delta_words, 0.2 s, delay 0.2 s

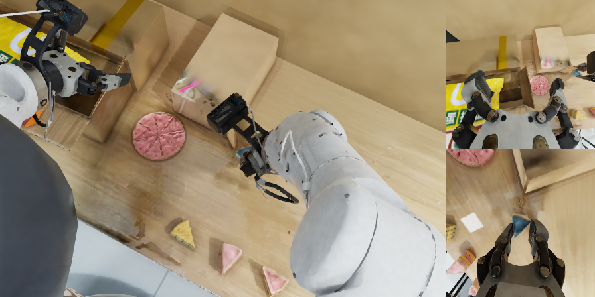R 54 926 355, -29 91 30, 72 0 69, 32. L -207 750 467, 48 56 68, 82 0 -58, 120. Camera 965, 0 93 37, 100 0 0

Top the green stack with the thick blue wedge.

R left 34 up 19 near 46 ccw 3 close 12
